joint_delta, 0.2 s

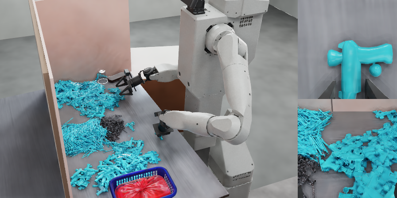R joints 31 -3 -3 126 -3 -26 0, 450 -248 139, 93 -1 -35, -1 -100 2, 89. L joints 41 60 -90 -119 19 37 26, 308 97 14, 0 -44 -90, -100 1 0, 28. Camera 868 1508 1298, -27 -78 -56, -94 33 0

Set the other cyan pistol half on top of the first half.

R499500499502499497500500 L500500500500500500500491
